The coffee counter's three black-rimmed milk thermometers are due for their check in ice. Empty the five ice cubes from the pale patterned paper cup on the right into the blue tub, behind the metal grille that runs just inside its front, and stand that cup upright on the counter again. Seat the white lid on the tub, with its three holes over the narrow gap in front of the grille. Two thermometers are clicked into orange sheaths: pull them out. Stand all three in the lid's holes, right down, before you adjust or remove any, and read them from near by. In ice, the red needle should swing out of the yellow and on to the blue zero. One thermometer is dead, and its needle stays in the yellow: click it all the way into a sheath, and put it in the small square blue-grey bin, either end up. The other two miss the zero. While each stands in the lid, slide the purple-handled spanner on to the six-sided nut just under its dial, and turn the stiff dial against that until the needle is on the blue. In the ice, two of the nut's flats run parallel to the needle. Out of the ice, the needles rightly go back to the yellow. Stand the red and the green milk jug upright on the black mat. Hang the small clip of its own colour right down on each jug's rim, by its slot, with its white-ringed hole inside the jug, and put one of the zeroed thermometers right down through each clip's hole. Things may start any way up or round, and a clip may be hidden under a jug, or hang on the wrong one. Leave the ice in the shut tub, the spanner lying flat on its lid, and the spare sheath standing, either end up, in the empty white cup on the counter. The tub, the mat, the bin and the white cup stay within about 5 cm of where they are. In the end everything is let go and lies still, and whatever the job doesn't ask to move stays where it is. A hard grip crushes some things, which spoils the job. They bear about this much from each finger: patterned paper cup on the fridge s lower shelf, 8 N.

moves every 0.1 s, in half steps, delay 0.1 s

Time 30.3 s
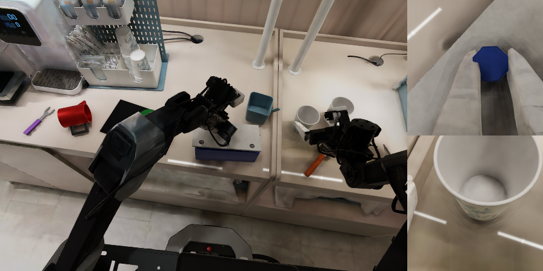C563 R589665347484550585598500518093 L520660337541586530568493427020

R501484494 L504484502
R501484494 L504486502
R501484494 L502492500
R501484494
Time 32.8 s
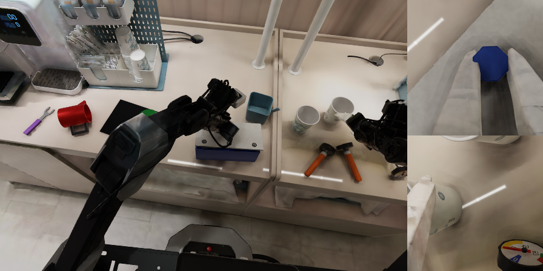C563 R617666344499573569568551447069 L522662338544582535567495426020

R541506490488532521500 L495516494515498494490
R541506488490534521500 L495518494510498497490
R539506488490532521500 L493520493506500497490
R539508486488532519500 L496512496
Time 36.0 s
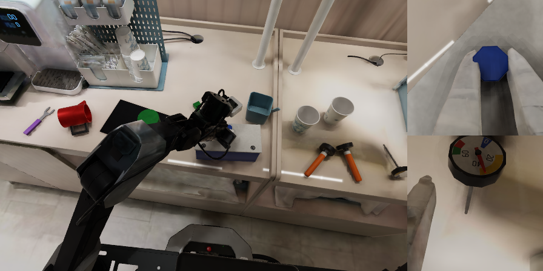C563 R659670304501599515401504483069 L522664338548577543567500426020

R507504487496514502500
R506504485496514502500
R506504483494514503500
R504504483494516505500
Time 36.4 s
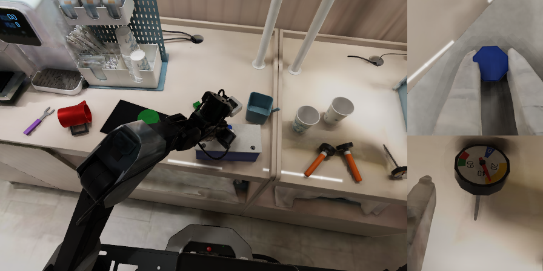C563 R660670301500599513400501493069 L522664338548577543567500426020

R505504489496510502500
R504502496
hold
hold
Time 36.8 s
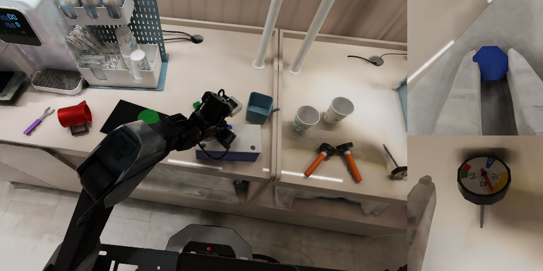C563 R660671299500599512400500497069 L522664338548577543567500426020

hold
R500520522 L500500500500500502521
R499538546 L500500500500500500521
R497552549500496502500 L500502500500500500516
R497552543
R501542524 L491472495
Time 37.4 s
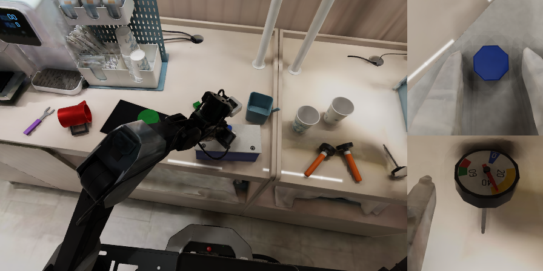C563 R660679307499599510400499497069 L522664337548577543567500426039

R499536512 L481444490
R498524504 L485442494
R498510502500500500460 L474436505504500502540
R498502502500500500460 L455446509501502510540
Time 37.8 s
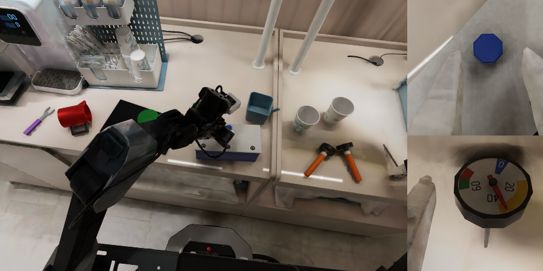C563 R661683308499599511400500497053 L518656335546578542567500426053

R498502502500500500460 L457456513501500510532
R498502502500500500460 L450462517501500510514
R498502502500500500460 L437474515501504514505
R498500502500500500460 L424480518500502516500
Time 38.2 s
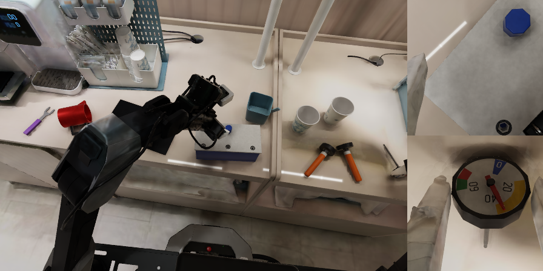C563 R661683308499599511400499498050 L508651338539583540565507424085

L449482514499500508500
L451484513501500508500
L437488515501504514500
L423488516500502516500
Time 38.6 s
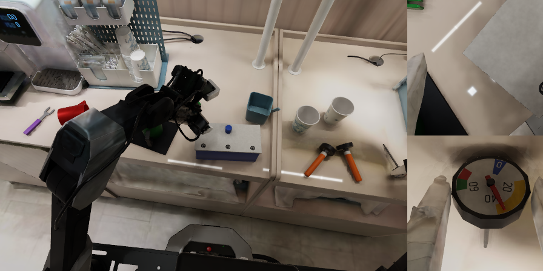C563 R661683308499599511400500498050 L496649340532587539562512422085

L445486514501498510500
R498478500500498498490 L447488514501500512500
R498454500502496498490 L435492513500504516500
R498438502502494498490 L422494518500502516500
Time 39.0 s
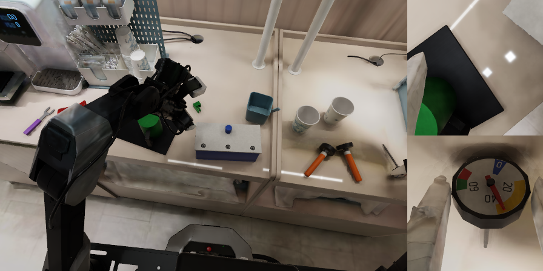C563 R660682308498600510400499497050 L485648342524590537559517421085

R502448504504496496490 L445494514499500510500
R496466504505490493490 L447496512499500510500
R486474501503482494490 L437500513500502514500
R482474500505480491490 L421504517500500518500
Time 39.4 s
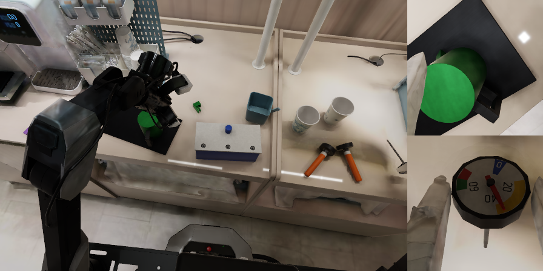C563 R659675308500599512400501491050 L475648344518591536556521420085

R490478501505488493490 L445502512499500512500
R488482501503486494490 L449502512499500510500
R485484506505480491490 L437506513500504514500
R477484507505476489490 L423510516498502518500
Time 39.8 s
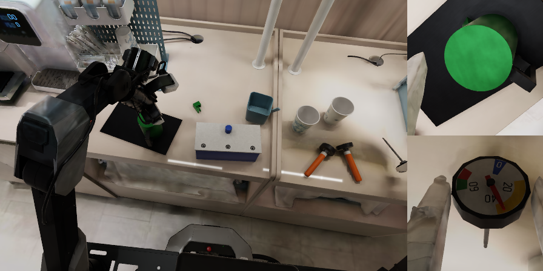C563 R655672309503599515403507477050 L461648347508593536551527418085

R484484504503484494490 L445508510499500512500
R484484504503484494490 L449512512499500510500
R483484506505480491490 L437514513498502514500
R477480509507478489490 L423518514498502518500
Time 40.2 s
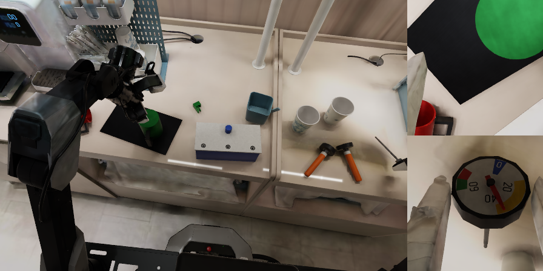C563 R652670310506598517407512464050 L449650349500593536547531417085

R485484506505484491490 L447516510497500512500
R484486504503484494490 L449516510499500510500
R481486506503480492490 L437520511500502514500
R475482509505476489490 L423524512498500516500
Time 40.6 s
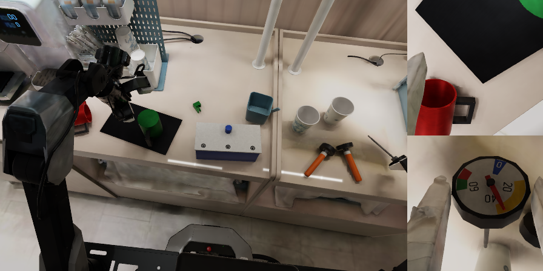C563 R648668311508598520414517452050 L438653351491593535542536416085

R483484506505484491490 L449518508497500512500
R485486506505486491490 L451520509497502510500
R479484506505480489490 L441522510498504514500
R473482509505476489490 L425528512498500516500
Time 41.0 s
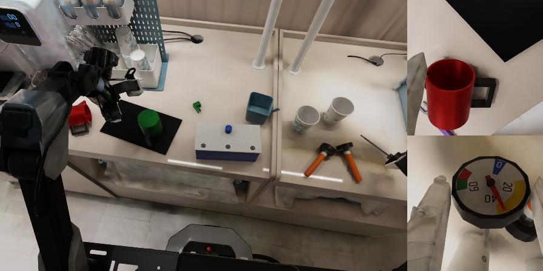C563 R644666313511596524422523442050 L427656354483592535536538415085

R483484506505484493490 L449522508497500510500
R483486506505486493490 L451524507499500510500
R477484507505480489490 L441526510500502514500
R471480509505476487490 L429532510498502516500
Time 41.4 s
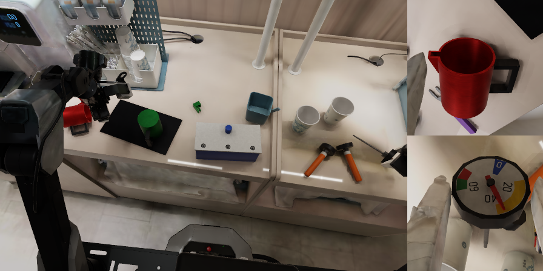C563 R639664314513595528432529432050 L416660356475591535531541414085

R481484506505484491490 L450526505497500510500
R483486506505486493490 L452528505497500510500
R477484507505480489490 L443530510498504514500
R471480509505478489490 L437538509498502514500
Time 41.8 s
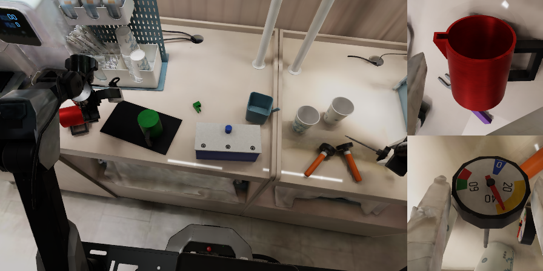C563 R634662316514594532444534425050 L405665358468588534525543413085

R479484506505484491490 L452532503497500510500
R477484507507482489490 L478516500
R471482507507478487490 L494504501
R469480509507478489490
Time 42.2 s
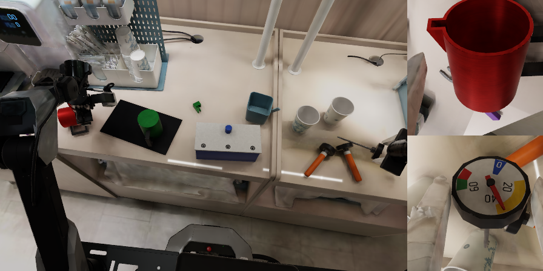C563 R629660317516592537457540419050 L399670358464587533524543413085

R485486506503488494490
R488488503503490494490
R486488503503488494490
R484486504503488494490
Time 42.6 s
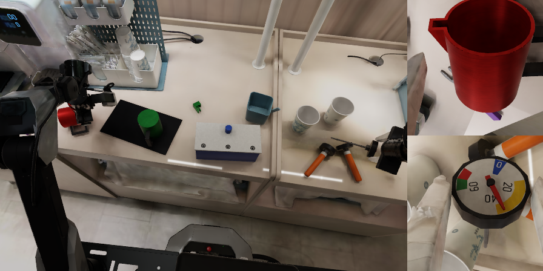C563 R625658318516591539467543416050 L399669359464587533524543413085

R487486505505490493490
R488488503505492493490
R488488503503492494490
R488488503504490496490
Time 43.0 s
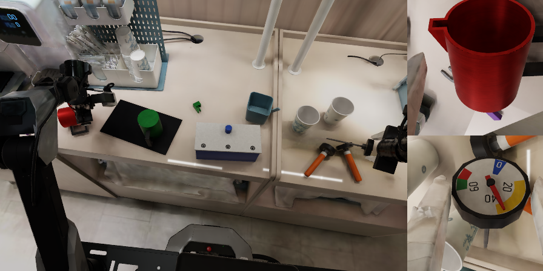C563 R622657319517589542474545415050 L399669358464587533523543413085

R492490503504494498490
R498492502
R502494502
R502494502
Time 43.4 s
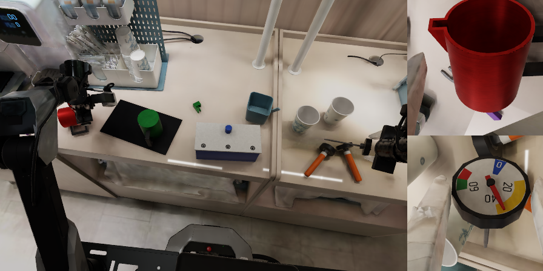C563 R621656319516589543477546414050 L399670358464587533523543413085

R502494502
R502494502
R502494500
R502496500
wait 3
R476492505503484492490
R455482511506470483490
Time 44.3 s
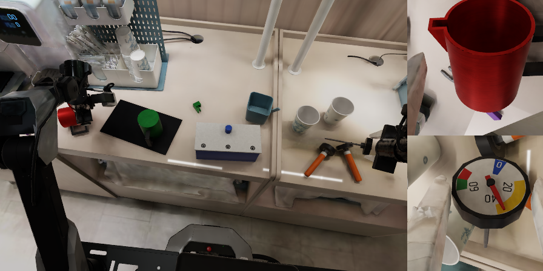C563 R620656319517588545481547414050 L399670358464587533523543413085

R441478510508464481490
R441478510508466481490
R441480508508466481490
R441480508508466481490
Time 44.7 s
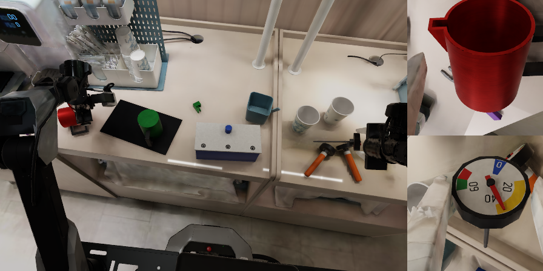C563 R610652322517583553507552415050 L399670358464587533523543413085

R440480506508466479490
R438480507510466479490
R438478507510466479490
R438478505510468479490
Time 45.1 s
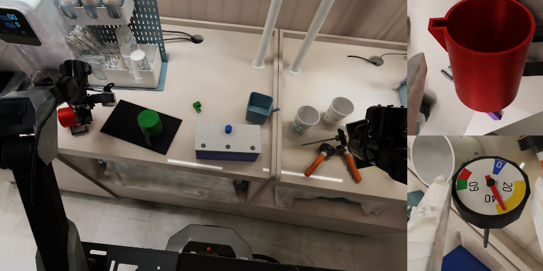C563 R598647324515577562535554424050 L399670358464587533523543413085

R438478505512468479490
R438480505512468479490
R440480502512468479490
R438480503512468479490
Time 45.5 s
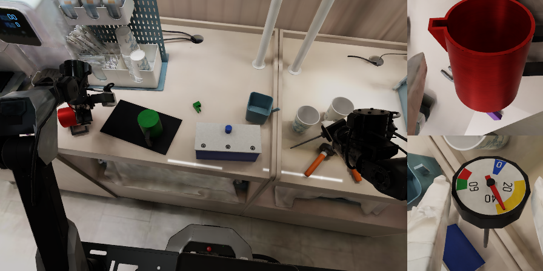C563 R585642325510569571563551441050 L399670358464587533523543413085

R438478501512470479490
R440480500512470479490
R440480500514470476490
R442480500516470476490
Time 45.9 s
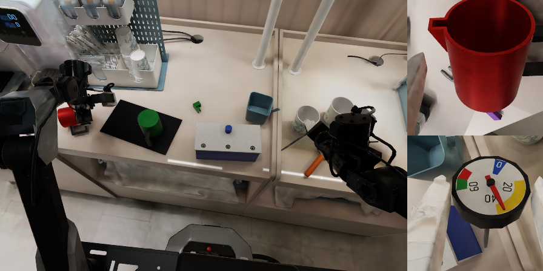C563 R573638326505561579582543462050 L399670358464587533523543413085

R441480496516470478490
R443480496516472478490
R445480496516474478490
R445480496518474478490
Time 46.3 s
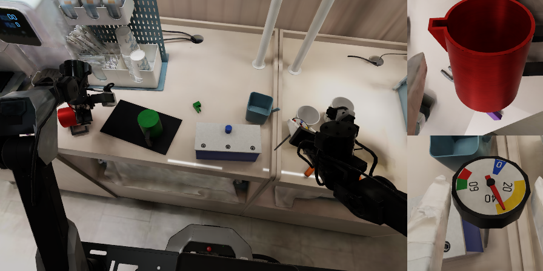C563 R562634325497552585594530485050 L399670358464587533523543413085

R447482496518474476490
R449484493518474476490
R451486495518474476490
R455488495518476478490
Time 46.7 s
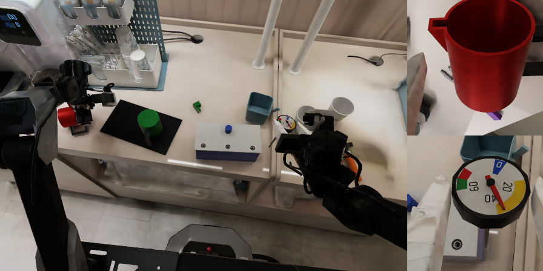C563 R552629324489541590599513506050 L399670358464587533523543413085

R472496497511486489490
R474506499509488491490
R472508501511486487490
R476510501507490491490
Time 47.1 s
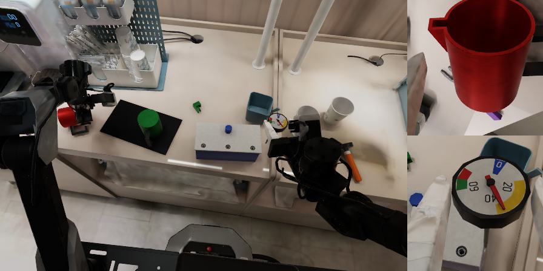C563 R547628324484535592599504516050 L399670358464587533523543413085

R484514498
R488516497
R490516499
R492514499
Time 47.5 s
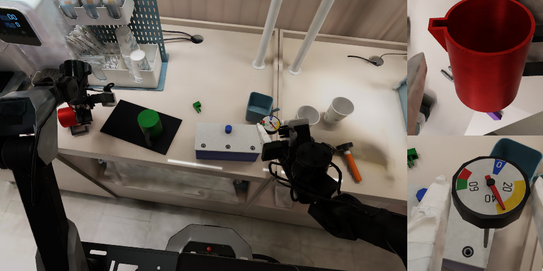C563 R543631324481533592598501520050 L399670358464587533523543413085

R492514499
R490516499500500498490
R492512499
R496508498
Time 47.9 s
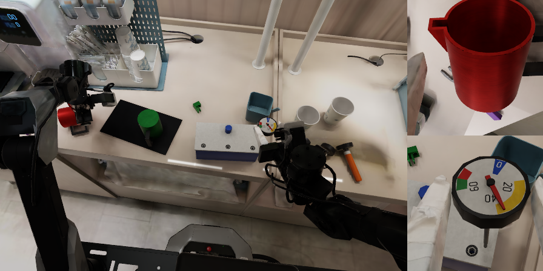C563 R542633324481533592598500520050 L399670358464587533523543413085

hold
hold
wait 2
R494502499
R490504497500500502490
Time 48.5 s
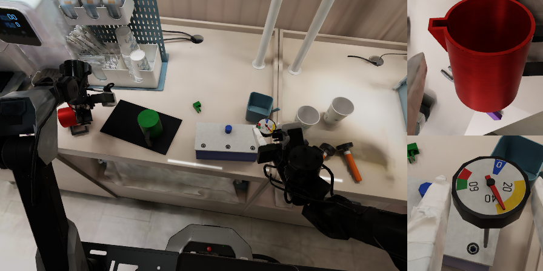C563 R542634324482533592598500519050 L399670358464587533523543413085

R490504497
R490506499
R488506497500502502490
R488506497
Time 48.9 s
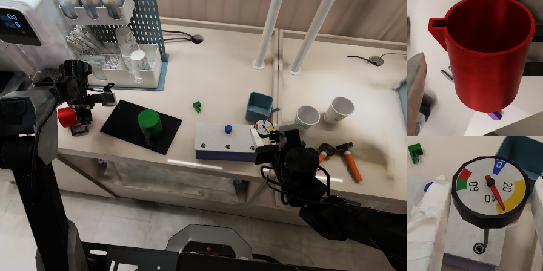C563 R540634323482533593598501519050 L399670358464587533523543413085

R492504499
hold
R500506500
R502512500
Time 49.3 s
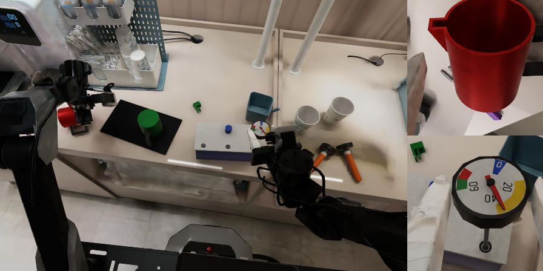C563 R539635323482533593598501519050 L399670358464587533523543413085

R502514500
R498514498
R494510497
R500506496
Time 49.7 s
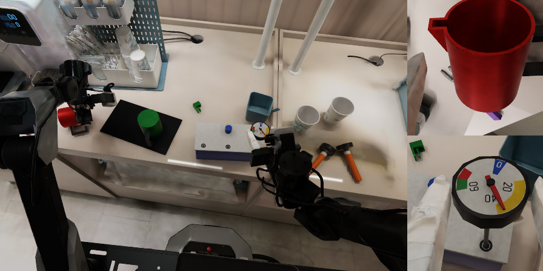C563 R538637323482533593598501518050 L399670358464587533523543413085

R506504495
R508506499
R508508503
R503506510
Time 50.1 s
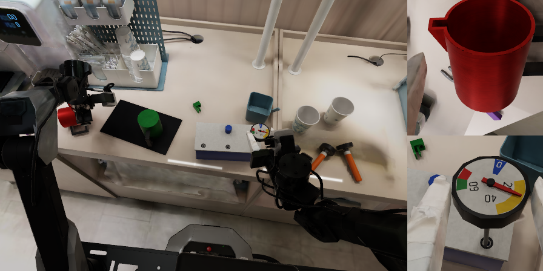C563 R539638323481532593598502519050 L399670358464587533523543413085

R499502512
R495502509
R492502505
R492504497
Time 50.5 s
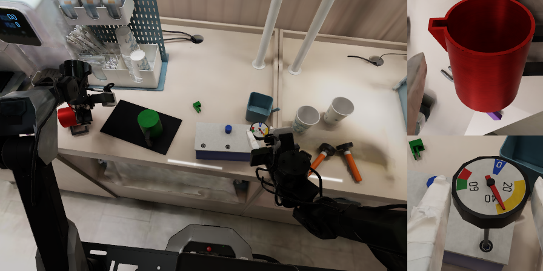C563 R538639324482533593598502519050 L399670358464587533523543413085

R495504492
R499508494
R506512497
R506510499
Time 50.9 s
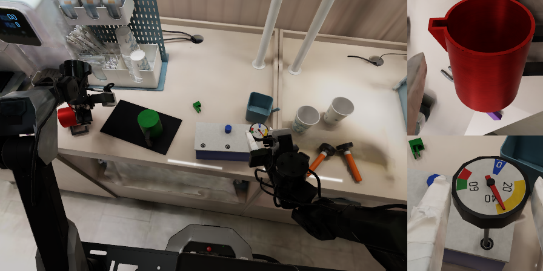C563 R538639323482532593598502519050 L399670358464587533523543413085

R502512500
R500516500
R500512500
R500514500
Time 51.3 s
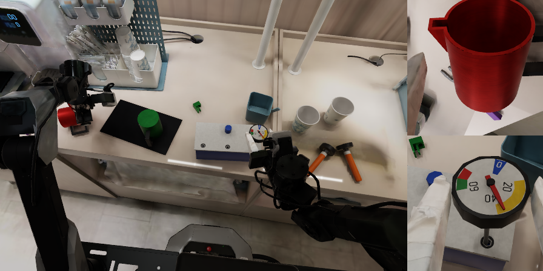C563 R538641323482532593598501519050 L399670358464587533523543413085

R500516500
R500514500
R500506500
hold
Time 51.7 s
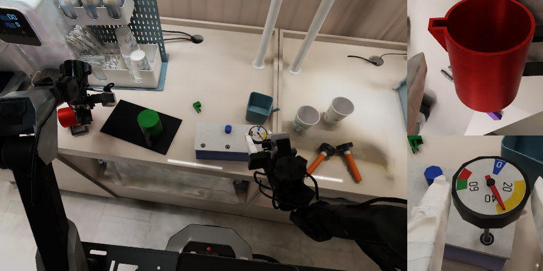C563 R538643323482533593598501519050 L399670358464587533523543413085

hold
hold
R502522500 L474512499496500498500
R502540502500498498490 L445526498493500495500
R500536500 L453524497494498497500
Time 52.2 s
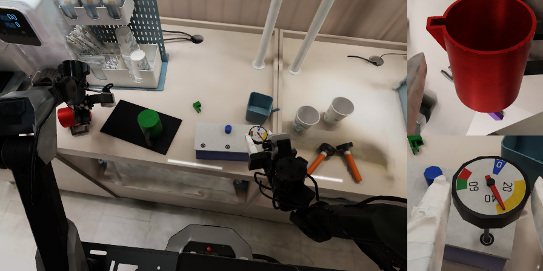C563 R538645323481532593598502519050 L395672358465588532523541412085

R500538500 L462528502
R500538500 L471532511498502498500
R502550500 L473540513
R502554498 L475542511
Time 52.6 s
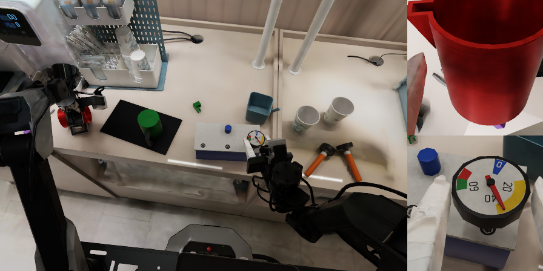C563 R538653323481532593598501520050 L388678359465589529524538411085

R502542500 L491524509
R502534500 L500508504
R502518500 L502498502502500500460
R500508500 L502496502502500500460
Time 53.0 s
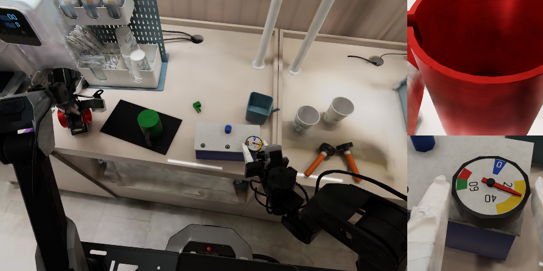C563 R538660323481532593598501519050 L386682360466589529524538411072

L502496502500500500460
L502496502500500500460
L502498500500500500460
L500498502502500500460
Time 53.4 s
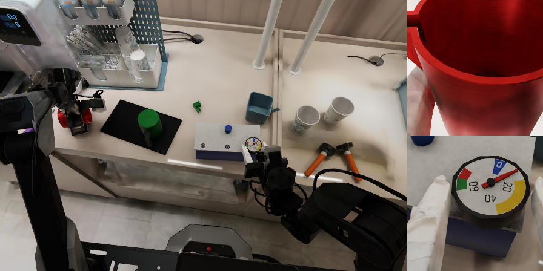C563 R538660323481533593598501520050 L386682360466590528524538411070

R502502500500500500514
R502502500500500500514 L500496504
R500500500500500500511 L500496504
hold
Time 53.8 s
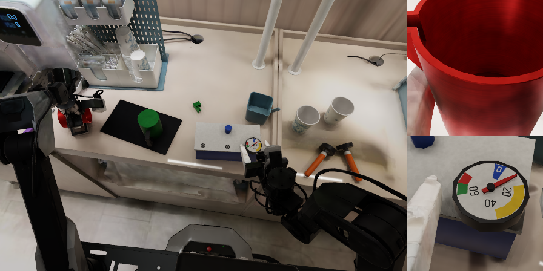C563 R538660323481532593598501520062 L386682360466589528524538411070

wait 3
R510470481496502502500 L502464500500500498490
R520440460494504503500 L504432498502500496490
R541442471491510511472 L513430505507500487490
R553476490482512516472 L521448508512498477490
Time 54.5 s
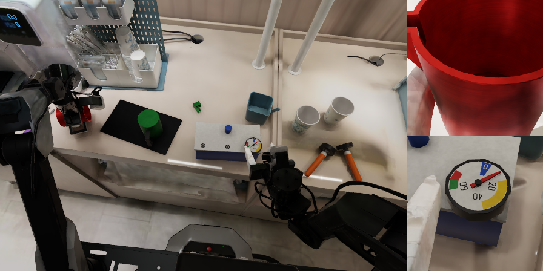C563 R542652318482535592598506517049 L389674360471591529526537411070

R573512502473516515485 L524480501509498471490
R575514508473520515500 L524496497507500467490
R549506507485514510500 L512498497504500479490
R547508509483512510500 L512494497506498481490
